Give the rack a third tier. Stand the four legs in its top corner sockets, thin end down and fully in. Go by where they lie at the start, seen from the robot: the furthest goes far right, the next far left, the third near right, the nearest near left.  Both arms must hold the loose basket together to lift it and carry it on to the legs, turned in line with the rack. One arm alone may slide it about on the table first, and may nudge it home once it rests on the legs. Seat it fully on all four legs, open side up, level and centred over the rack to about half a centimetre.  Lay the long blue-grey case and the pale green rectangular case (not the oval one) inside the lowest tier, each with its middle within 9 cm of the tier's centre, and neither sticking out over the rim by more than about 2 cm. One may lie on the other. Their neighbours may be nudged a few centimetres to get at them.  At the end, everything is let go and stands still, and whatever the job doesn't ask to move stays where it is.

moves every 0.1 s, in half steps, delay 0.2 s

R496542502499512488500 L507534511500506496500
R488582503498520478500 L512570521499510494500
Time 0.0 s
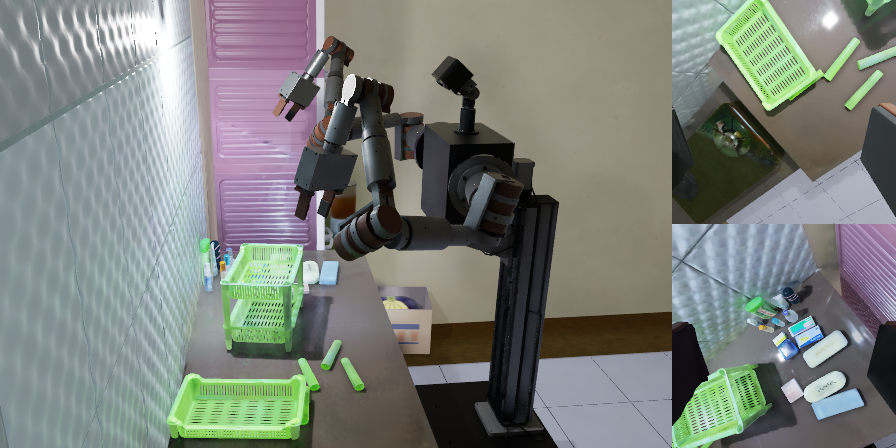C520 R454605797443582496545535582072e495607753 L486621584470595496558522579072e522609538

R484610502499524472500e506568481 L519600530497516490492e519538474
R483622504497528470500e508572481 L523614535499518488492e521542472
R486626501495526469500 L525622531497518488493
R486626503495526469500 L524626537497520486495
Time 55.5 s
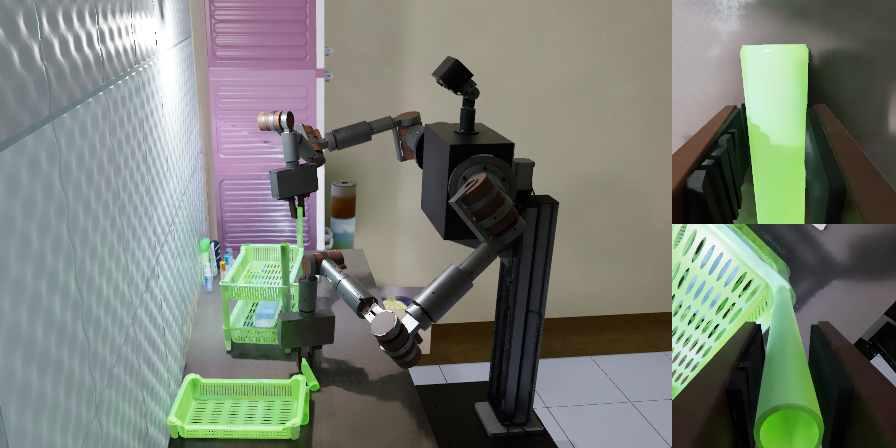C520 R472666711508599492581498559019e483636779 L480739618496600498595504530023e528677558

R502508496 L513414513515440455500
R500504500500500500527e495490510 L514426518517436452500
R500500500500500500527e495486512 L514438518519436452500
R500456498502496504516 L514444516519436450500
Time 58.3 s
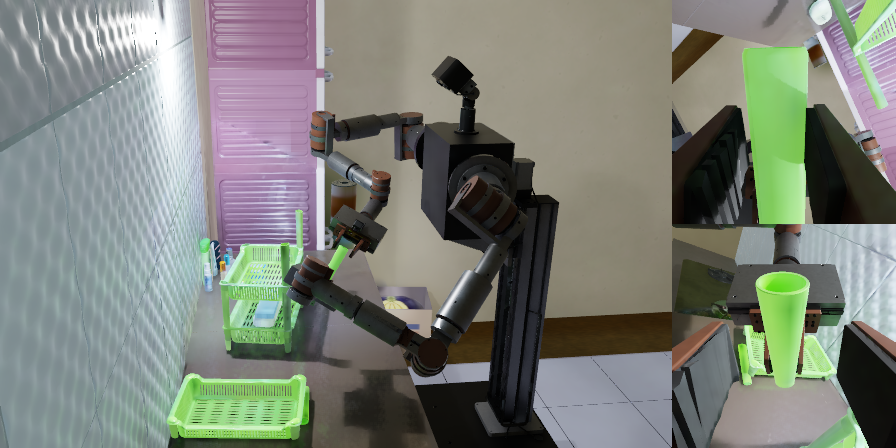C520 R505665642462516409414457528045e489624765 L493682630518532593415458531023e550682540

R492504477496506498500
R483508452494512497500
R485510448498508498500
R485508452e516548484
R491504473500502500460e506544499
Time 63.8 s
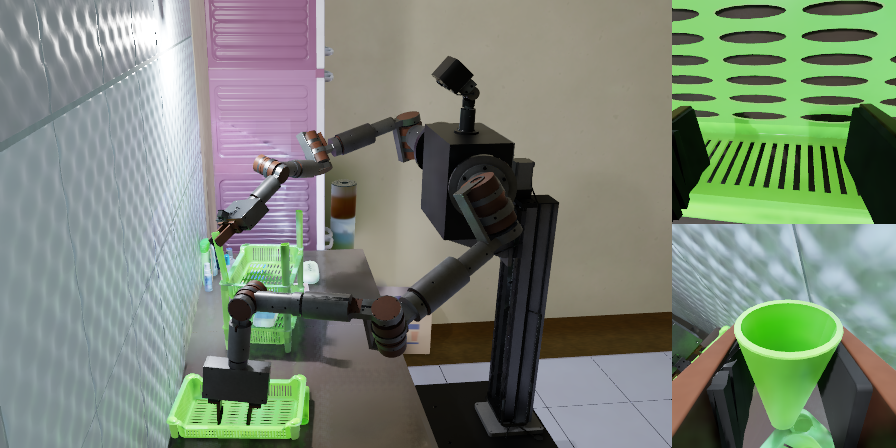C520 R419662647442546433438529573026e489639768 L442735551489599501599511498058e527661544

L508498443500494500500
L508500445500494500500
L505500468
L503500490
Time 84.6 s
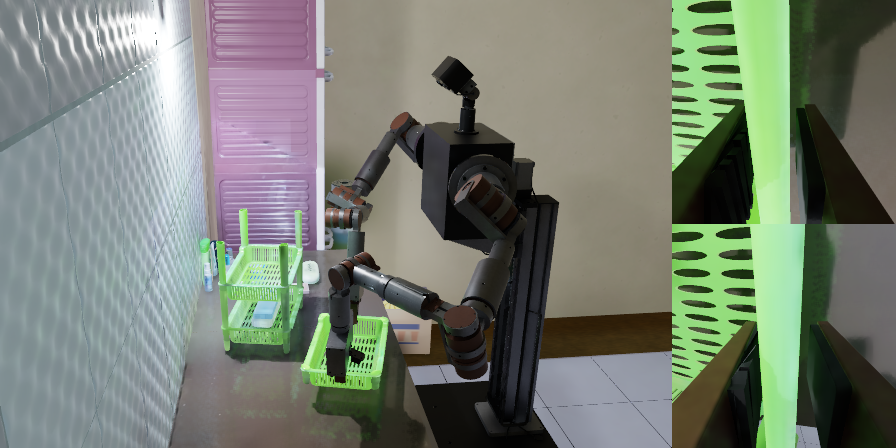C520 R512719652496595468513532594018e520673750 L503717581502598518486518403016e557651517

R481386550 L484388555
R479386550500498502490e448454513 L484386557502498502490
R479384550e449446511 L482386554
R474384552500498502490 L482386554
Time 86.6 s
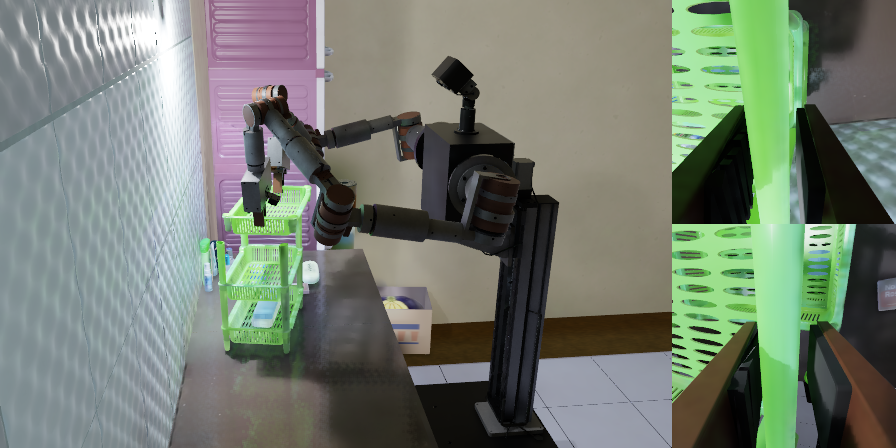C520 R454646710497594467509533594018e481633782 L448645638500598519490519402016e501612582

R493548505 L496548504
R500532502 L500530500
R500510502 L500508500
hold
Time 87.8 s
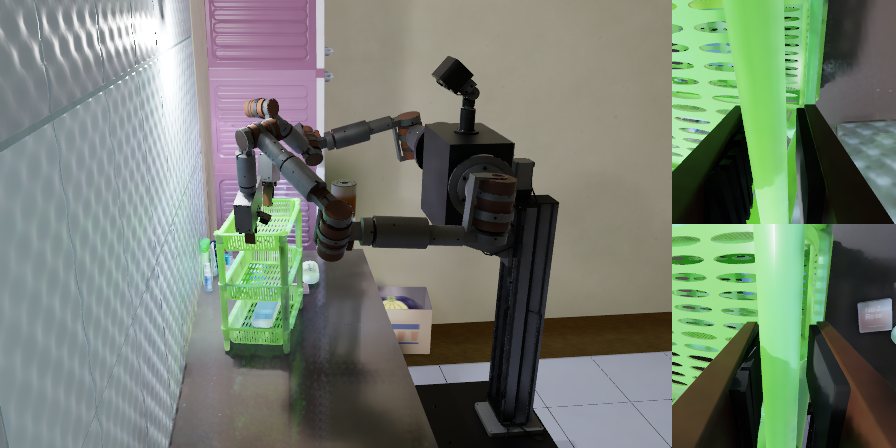C520 R448657711496596474508526596017e481634783 L444657640498597525492525404016e501620580

R514500481 L512504481
R512500485 L510504483
R515500495 L515504493
R524500502 L524502501
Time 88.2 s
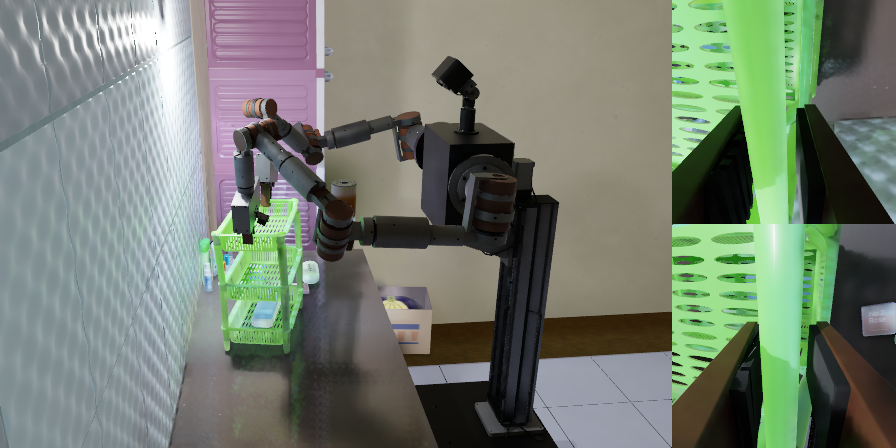C520 R448657709495596474507527596017e481633782 L444657638497597526492525404016e501620579

R518502502 L518500502
R511502511 L511500511
R510500521 L510502521
R506502517 L506504517
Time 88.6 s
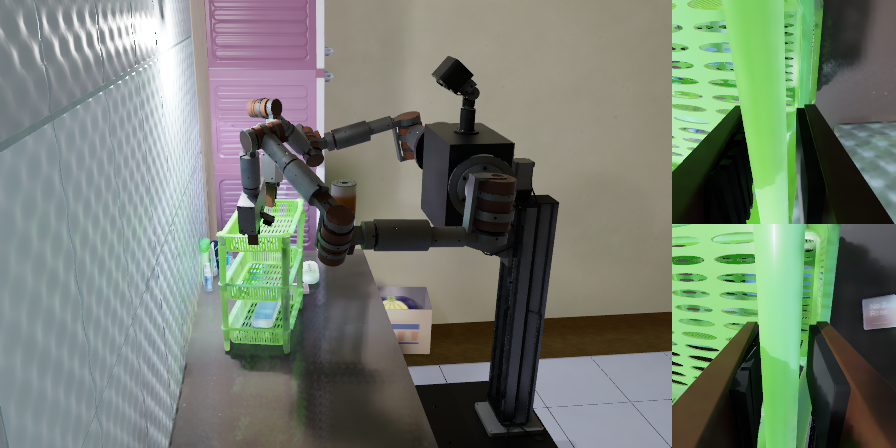C520 R452657709495596474508526596017e481635782 L447657638497597526492525404016e501622576

R494502515 L496504516
R486502521 L488504521
R488502515 L490504515
R483504504 L484502502
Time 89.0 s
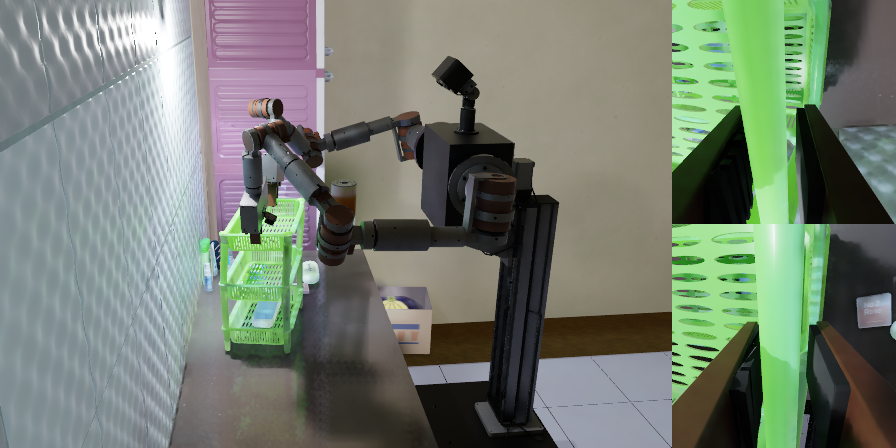C520 R452657713496597474508526596017e481636785 L447658642498597526492526404016e501622578

R476504498 L476500498
R482502498 L482500498
R489502489 L489500489
R490504479 L490500479
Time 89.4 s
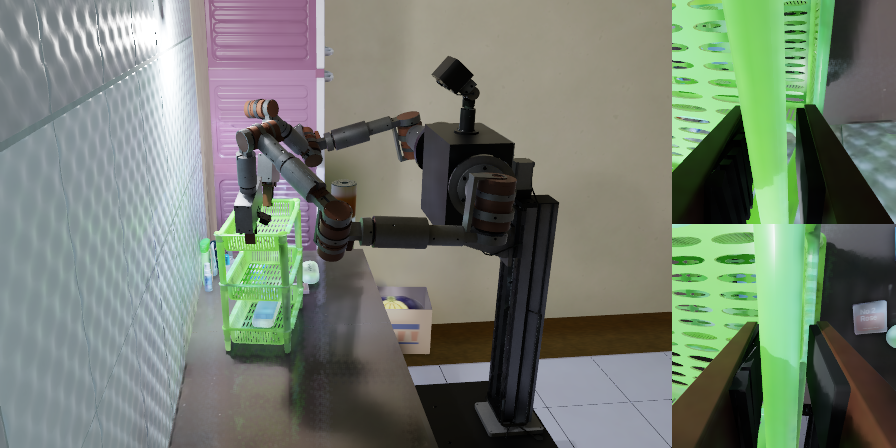C520 R448658714496596474508526596017e480636786 L444659643498597526492525404016e500621582

R494502483 L492500483
R506502485 L504500484
R514500479 L514500479
R512500485 L510502483
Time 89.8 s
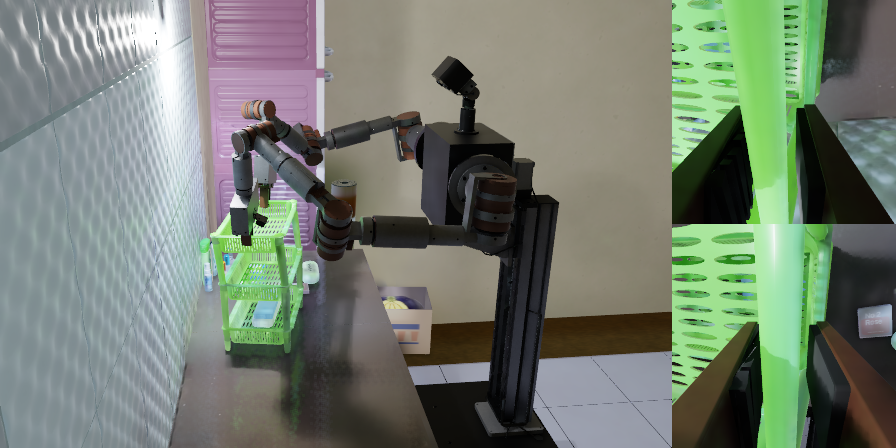C520 R447658711496596474508526596017e481634783 L442659640498597526492525404016e501621581

R517502496 L515502495
R524504502 L526502501
R518506502 L518504500
R511504511 L511504511
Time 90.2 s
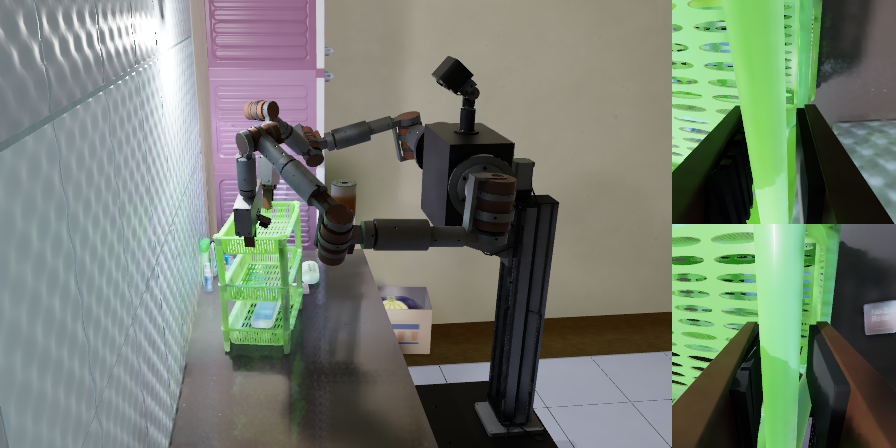C520 R450658709495596474508526596017e481635782 L445659637497597525492525403016e501622577

R510502521 L512502523
R506500519 L508502517
R496500516 L497500514
R488500517 L488500517
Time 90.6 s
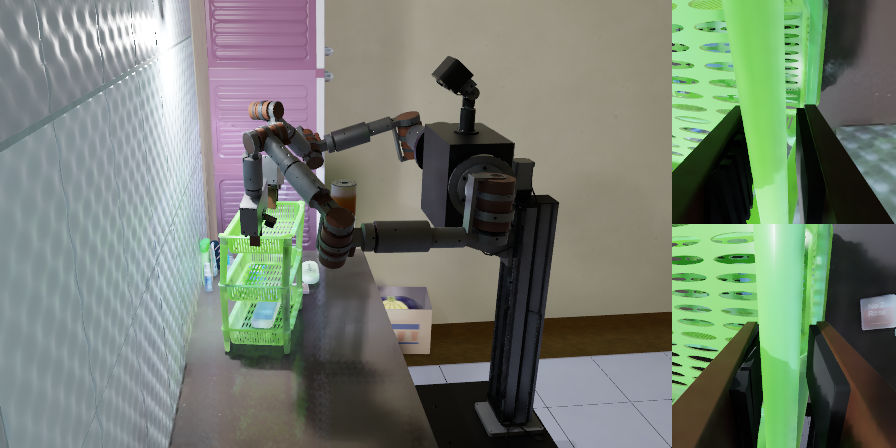C520 R452659711495596474508527596017e481637784 L448659640497597526492525404016e501623577

R486502517 L488500515
R485504507 L487502507
R484504500 L484502500
R486502499 L484502498
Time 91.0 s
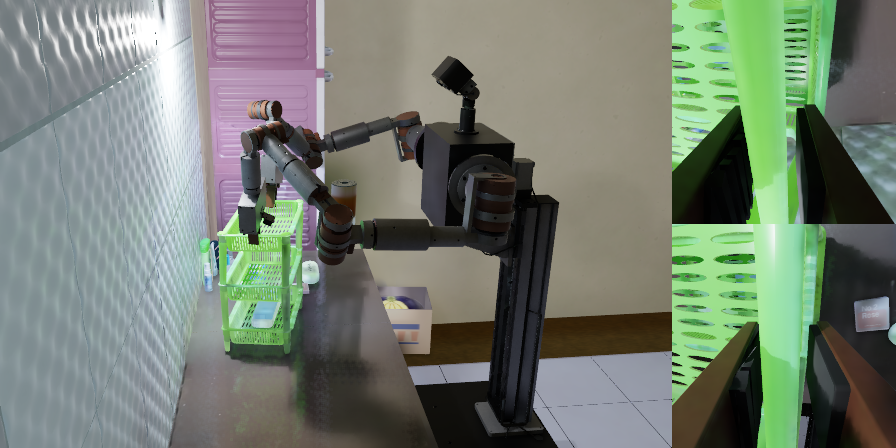C520 R451659714495596474508527596017e481638786 L446659642497597526492525404016e501622580

R488500499 L488502499
R491500493 L492500495
R495500489 L495500491
R497500490 L495500489
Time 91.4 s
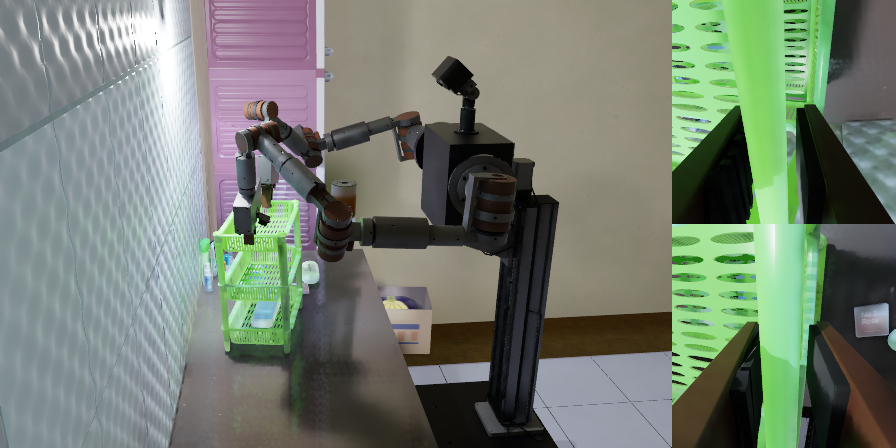C520 R447659714495596473507527596017e480636786 L443659642497597526492526404016e500621582

R497500492 L495500491
R497500494 L497500492
R497500494 L497500494
R497500494 L496500496
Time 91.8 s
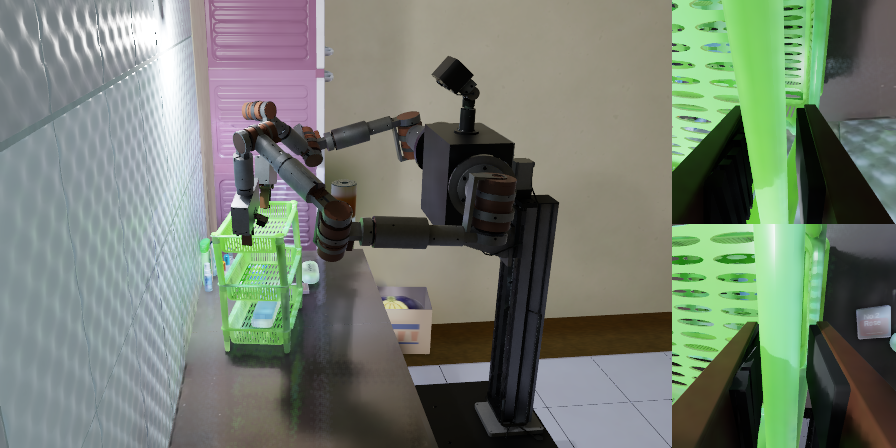C520 R446659712495596474507527596017e481635785 L442659641497597526492526404016e500621582

R502500498 L502500498
R506500501 L506500499
R504500500 L506500499
R504502500 L504500500
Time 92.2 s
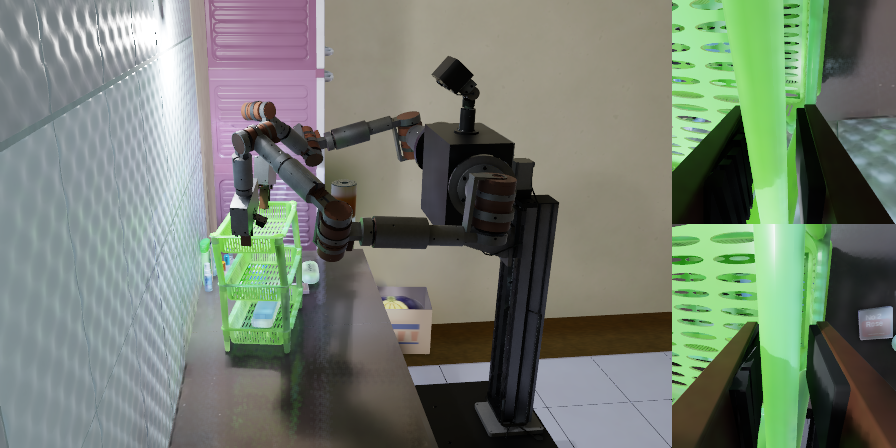C520 R446659711495596474507527596017e481635784 L442659640497597526492526404016e501621581

R506504501 L504500500
R506504501 L504500500
R504504500 L506502501
R504502500 L506502501
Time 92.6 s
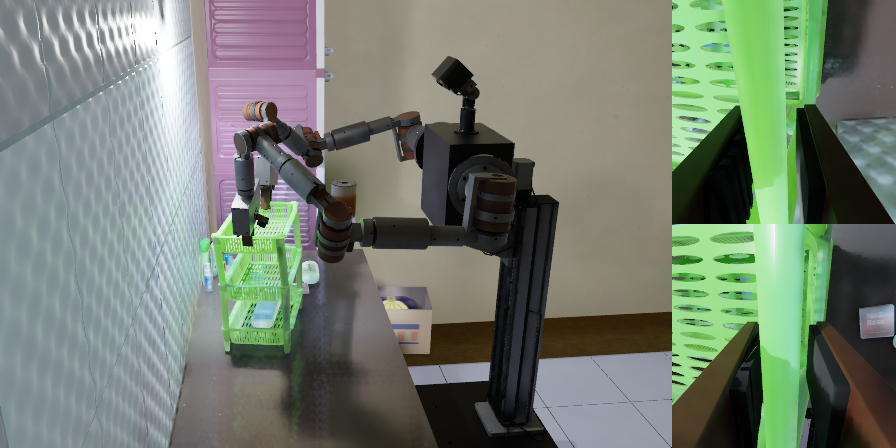C520 R447659711495596474508527596017e481636784 L443659640497597525492525404016e501621580

R506500501 L504500500
R506500501 L504500500
R504502500 L506500501
R504500500 L506500501
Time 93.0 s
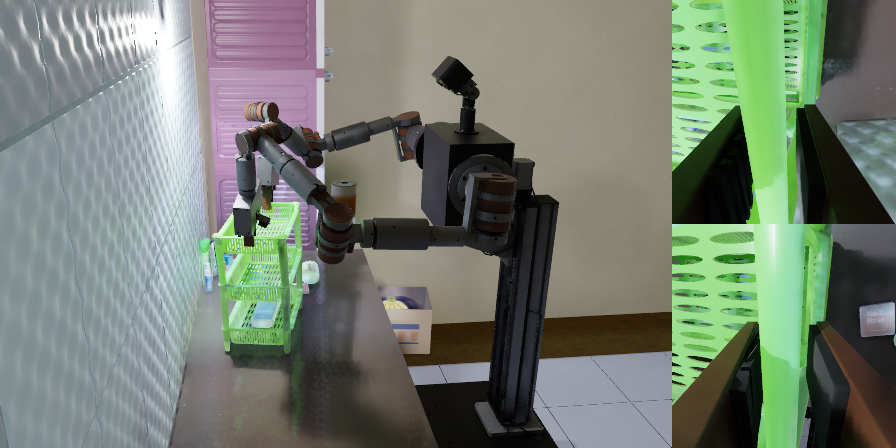C520 R449660711495596474508527596017e481637784 L444659640497597525492525404016e501622579

L504500500
hold
L500502500
L500504500
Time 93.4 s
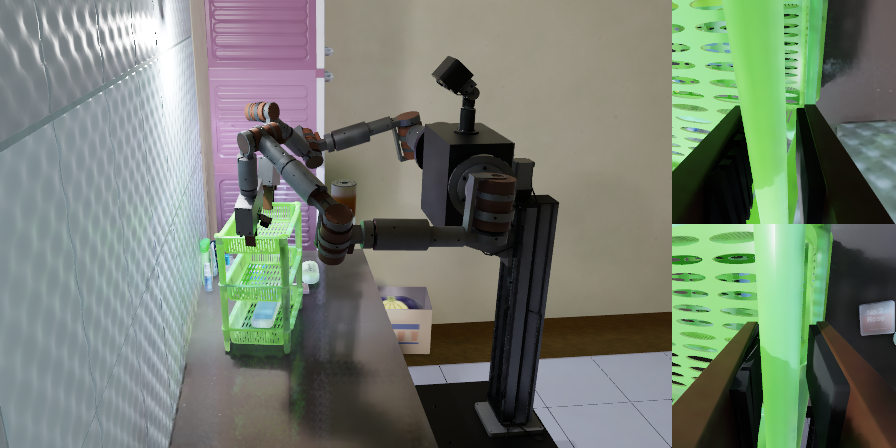C520 R449660711495596474507527596017e481637784 L445659640497597525492525404016e501622579

R502502500
R500500500 L500500500
hold
hold
hold
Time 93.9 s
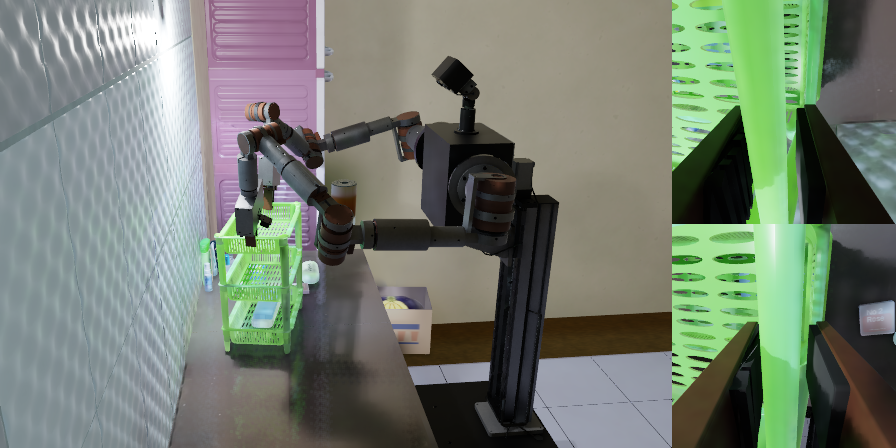C520 R449660711495596474507527596017e481637784 L445659640497597525492525404016e501623578

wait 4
R514502499500500502490 L512502499500500502490
R526504499500500504490 L526502499500500504490
R518504500500502502524 L516500498500500504525
R506500499500502500524 L504500498500500502525
R500500500500502500513 L500500500500500500511
hold
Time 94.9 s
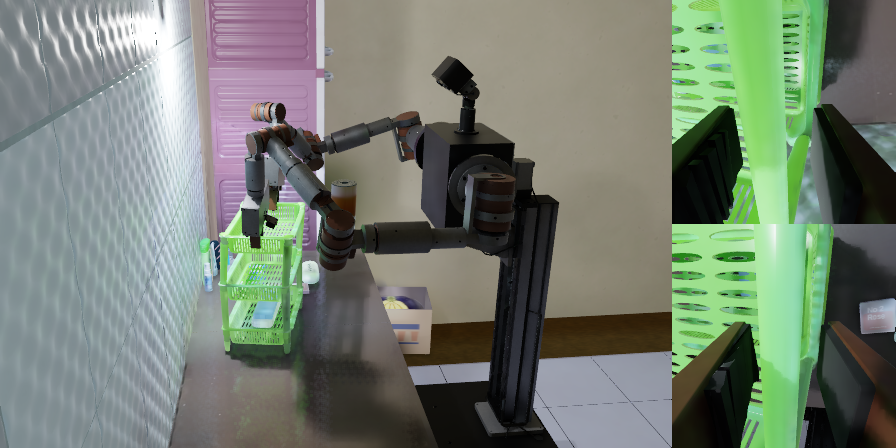C520 R453660711493596474506527596040e481639785 L448659640495597525491525404040e502624576

hold
hold
R501470508 L501472492
R504442517 L502442484
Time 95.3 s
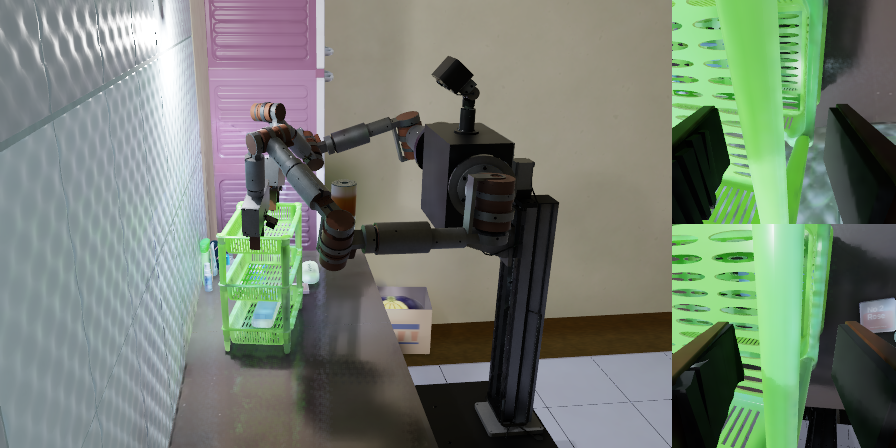C520 R453660711493596474506527596040e481639785 L448659640495597525491525404040e502624575

R505434533498500500508 L507432469500500500508
R507438547498500500508 L513438455500500500508
R507456553500500502514 L515454449500500500514
R505472553500500502512 L517470450500500500512
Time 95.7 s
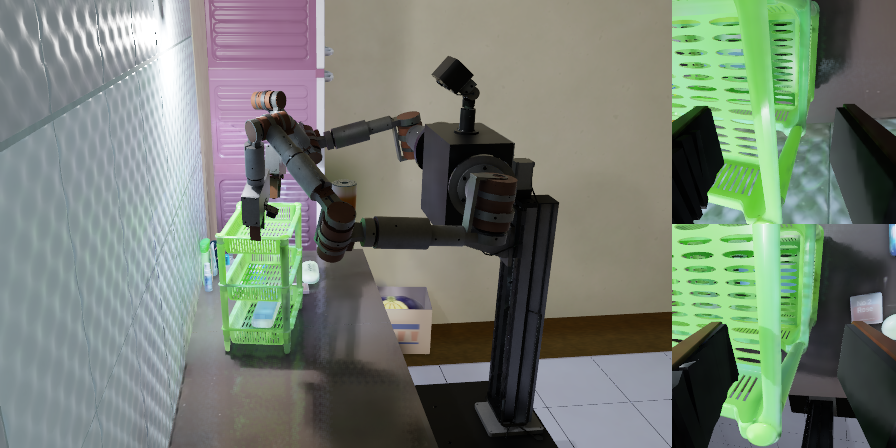C520 R454650717495596474507526596046e480634786 L450650635496597525491525403047e502619574

R501488532 L509486471
R499496510 L501496492
hold
hold
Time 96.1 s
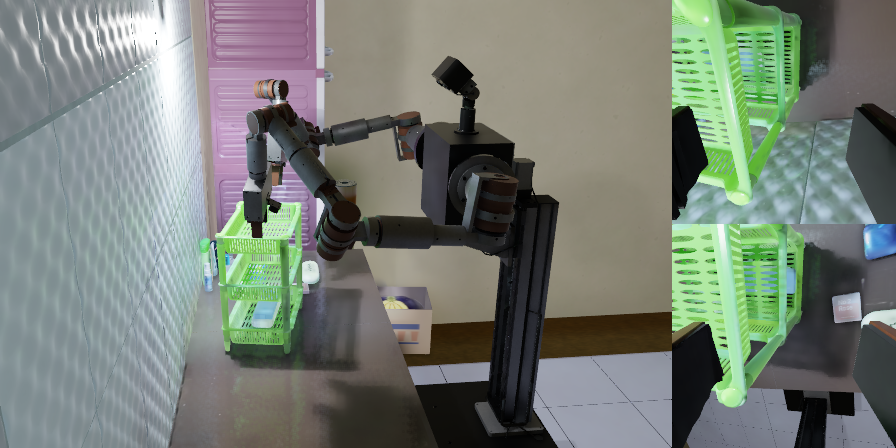C520 R454645726493596474507527596059e478632792 L452644626496597525492525403059e504617568

hold
hold
hold
hold
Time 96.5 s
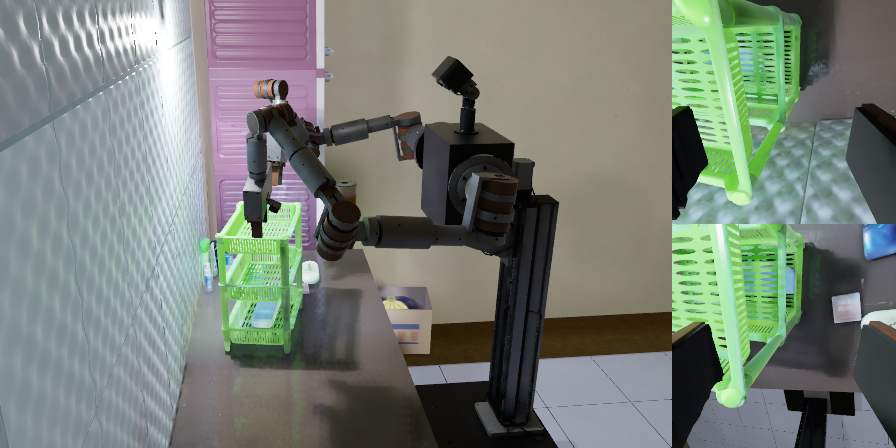C520 R454645726493596474507527596059e478632792 L452644626496597525492525403059e504617568

hold
hold
hold
hold
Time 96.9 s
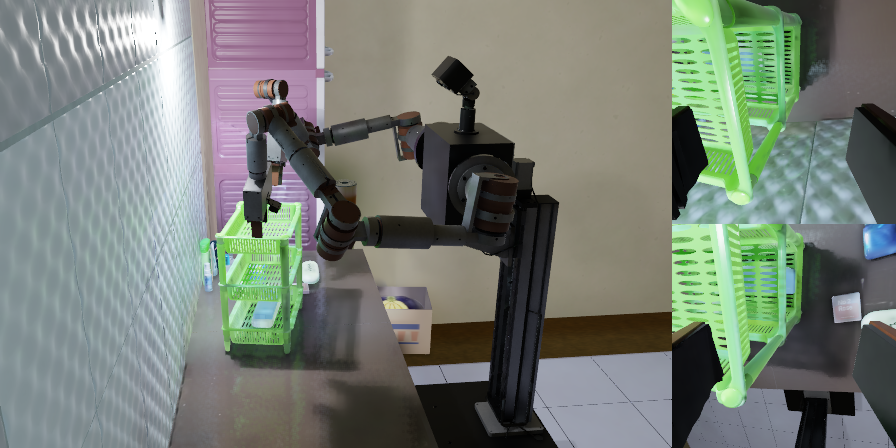C520 R454645726493596474507527596059e478632792 L452644626496597525492525403059e504617568

hold
hold
hold
hold
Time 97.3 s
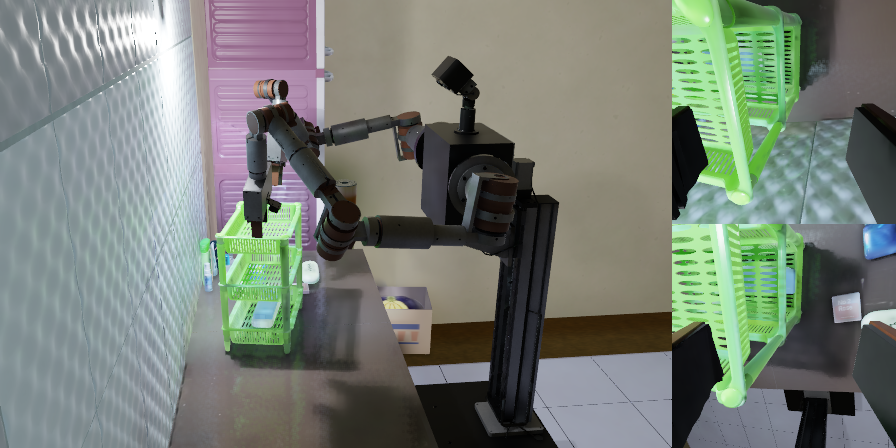C520 R454645726493596474507527596059e478632792 L452644626496597525492525403059e504617568

done
